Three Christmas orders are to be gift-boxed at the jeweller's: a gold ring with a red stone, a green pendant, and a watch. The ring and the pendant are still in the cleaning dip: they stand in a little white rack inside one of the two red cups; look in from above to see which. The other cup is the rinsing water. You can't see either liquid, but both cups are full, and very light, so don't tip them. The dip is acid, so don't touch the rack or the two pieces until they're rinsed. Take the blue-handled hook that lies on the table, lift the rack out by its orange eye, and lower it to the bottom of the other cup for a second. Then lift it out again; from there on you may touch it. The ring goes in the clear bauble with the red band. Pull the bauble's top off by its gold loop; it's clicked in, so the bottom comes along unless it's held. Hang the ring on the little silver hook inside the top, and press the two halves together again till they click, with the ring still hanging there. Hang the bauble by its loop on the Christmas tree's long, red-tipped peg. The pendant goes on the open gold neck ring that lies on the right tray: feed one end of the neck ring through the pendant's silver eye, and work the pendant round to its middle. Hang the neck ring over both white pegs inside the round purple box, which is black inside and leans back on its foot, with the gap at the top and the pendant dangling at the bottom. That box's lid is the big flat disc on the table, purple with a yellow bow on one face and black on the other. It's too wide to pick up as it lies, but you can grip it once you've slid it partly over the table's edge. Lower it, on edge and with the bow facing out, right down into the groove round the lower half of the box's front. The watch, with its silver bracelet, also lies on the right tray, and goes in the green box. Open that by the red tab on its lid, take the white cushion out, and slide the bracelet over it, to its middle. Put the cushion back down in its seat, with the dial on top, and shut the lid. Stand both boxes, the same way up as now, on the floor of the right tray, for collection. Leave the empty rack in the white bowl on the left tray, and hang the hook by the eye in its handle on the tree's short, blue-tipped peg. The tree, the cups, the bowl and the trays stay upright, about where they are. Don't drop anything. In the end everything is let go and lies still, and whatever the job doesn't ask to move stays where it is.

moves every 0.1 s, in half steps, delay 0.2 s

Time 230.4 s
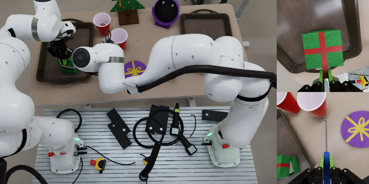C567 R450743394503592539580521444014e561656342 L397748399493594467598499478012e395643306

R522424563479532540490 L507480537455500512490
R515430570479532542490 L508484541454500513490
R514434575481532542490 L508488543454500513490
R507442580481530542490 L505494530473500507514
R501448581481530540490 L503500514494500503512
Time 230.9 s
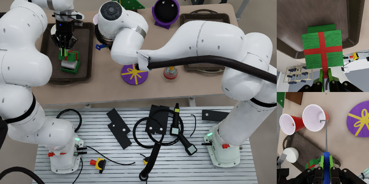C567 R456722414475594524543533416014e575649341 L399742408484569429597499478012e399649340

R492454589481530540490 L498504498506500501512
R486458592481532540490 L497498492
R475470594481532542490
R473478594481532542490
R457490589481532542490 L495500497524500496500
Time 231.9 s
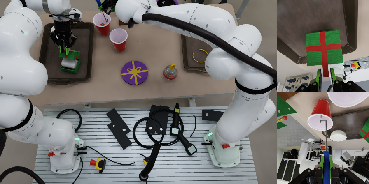C567 R443716458429566526469504405014e570658359 L399742409489587452598500478025e397645326

R505476493 L498510478557500488500
R503480493 L496510478557500488500
R499496496 L497510486533500492476
R498494498 L501508492509500496476
R500490498 L501502506496500501479
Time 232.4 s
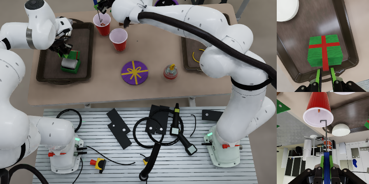C567 R439717461426562527465499406014e567662362 L398744405499600499598500478023e393644290

R500494498 L501498506498500500489
hold
L501500496
hold
hold
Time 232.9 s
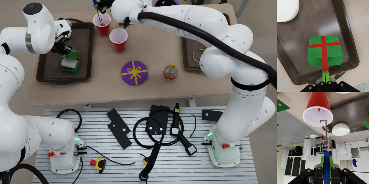C567 R439716460426561527465500406014e567662362 L398744405500600500598500478000e393644288

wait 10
L505492528
L512484555
L516492574
L517504570
L514518565
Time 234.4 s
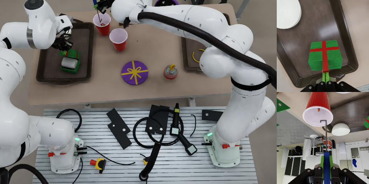C567 R439716460426561527465500406014e567662362 L400743412500600500598500478000e393643294

L514524563
L513538559
L512544555
L500502512500504500500
L491462471500508498500
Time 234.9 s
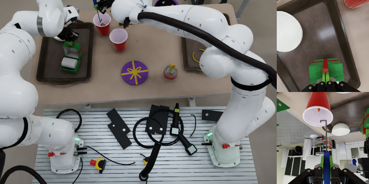C567 R439716460426561527465500406014e567662362 L404749428500600500598500478000e395642311

L479454453503530495515
L477486462504552491515
L479522473504558489525
L482516479506558491516
L483504475506558491526
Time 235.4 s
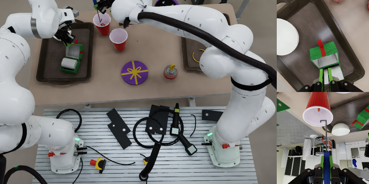C567 R439716460426561527465500406014e567662362 L401745423504600501588497453014e393642306

L481506473506558489519
L479510473506558489523
L481508473506558491514
L482506471504558491524
L483506473504558491516
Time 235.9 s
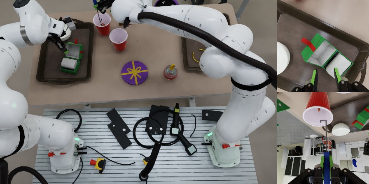C567 R439716460426561527465500406014e567662362 L396748417513599502550495414046e390642302

L481508473504558489510
L481506473506558489500
L481506473506558489500
L481506473506558491500
L489504484503534495500
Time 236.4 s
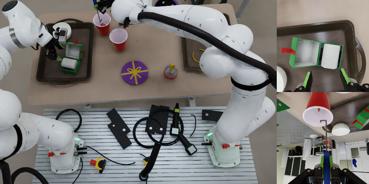C567 R439716460426561527465500406014e567662362 L391750411521598497498498400067e386643300

L495500495500508498500
hold
hold
hold
hold
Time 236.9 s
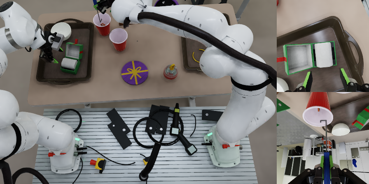C567 R439716460426561527465500406014e567662362 L390750408524597495478500402067e384643300

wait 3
R498522500
R496546501
R494562503
R494560503
R498542502
R500530502
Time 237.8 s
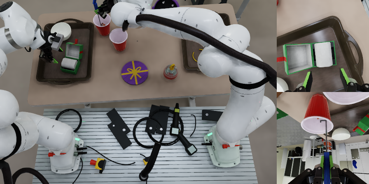C567 R438727460426562527465500406014e566664364 L390750408524597495478500402067e384643300

R500514502
R498504500
R501498508
R505498517
R506500523
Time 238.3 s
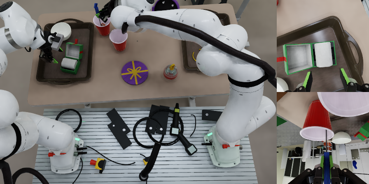C567 R438731460426562527465500406014e565666366 L390750408524597495478500402067e384643300

R504500524
R500498512
R499494504
R498490500
R498484500
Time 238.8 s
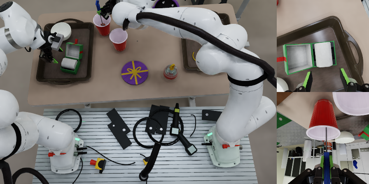C567 R440731464426561527465500406014e565667367 L390750408524597495478500402067e384643300

R500474502
R500466500
R500446500
R500432500
R500426500
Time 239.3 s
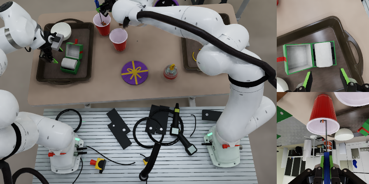C567 R440724464426561527465500406014e566665366 L390750408524597495478500402067e384643300

R500430502
R498432502
R498430502
R509438492
R517446483500498500490
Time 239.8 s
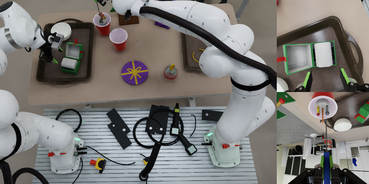C567 R440706464426561527465500406014e568662362 L390750408524597495478500402067e384643300

R534472463500494500490
R544492451500490500490
R553506446500490500490
R551502446500490502490
R547500447500490502490
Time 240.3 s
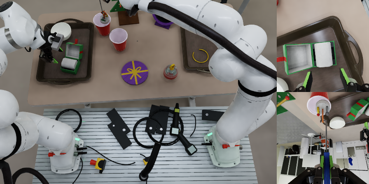C567 R448697455424561523471500404014e575654354 L390750408524597495478500402067e384643300

R544500453500492500490
R529500468
R522500474500496500490
R520502478500494500490
R522500478
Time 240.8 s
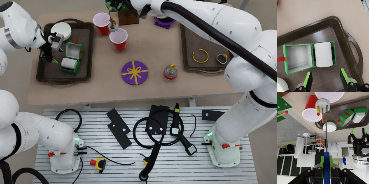C567 R457697445423561518477500403014e582648344 L390750408524597495478500402067e384643300

R519498480500496500490
R513500483
R509502492
R509498492
R508500488500498502490
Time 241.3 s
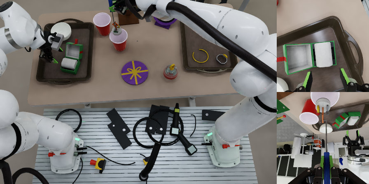C567 R461697440422561515480499402014e585646340 L390750408524597495478500402067e384643300

R510498488
R510500490500498500490
R507500495
hold
hold
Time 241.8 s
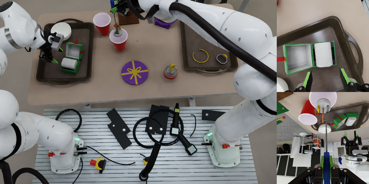C567 R463697438422561515481499402014e586645337 L390750408524597495478500402067e384643300

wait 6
R500518500 L506524501
R502538500 L513548502
R502558500 L515560503
R500562500 L513550504
R498562500 L508530501
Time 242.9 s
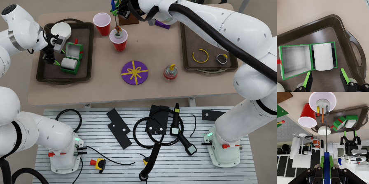C567 R464702437422561514481499402014e586645338 L391757408523597494478499403067e385643302

R498564500 L508524499
R498562502 L508520501
R498552500 L506518501
R498540500 L504514501
R498530500 L502508500
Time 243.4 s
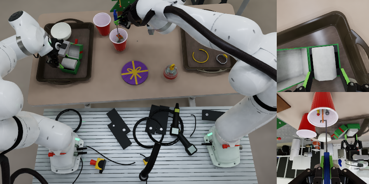C567 R464719437422561514481499402014e584646341 L393764408523597494478499403067e386642307

R498526500
R498516500
R498514500 L502500502502500500460
R500514500 L502500502502500500460
R500518500 L502500500500500500460
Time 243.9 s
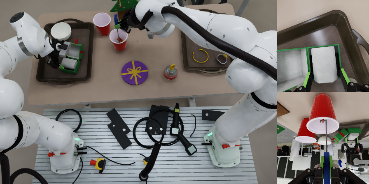C567 R464725437422561514481499402014e582647344 L393765408523597494478500403065e386642308

R498516500 L502500500500500500460
R498514500 L502500500500500500460
R498514500 L500500500500500500460
R498510500 L500500500500500500460
R498504500
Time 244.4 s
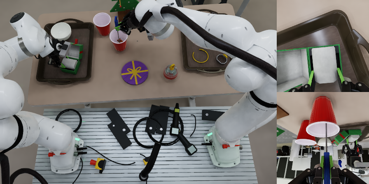C567 R464729437422561514481499402014e582648345 L393765408523597495478500403051e386642308

hold
hold
hold
hold
hold
hold
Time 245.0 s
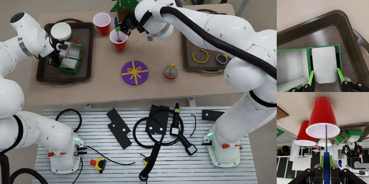C567 R464729438422561515481499402014e581648345 L393765408523597495478500403051e386642308

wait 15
R500494500
R500488500
R500480498
R502478498
R502456498
R502438500
R502424498
R504428497
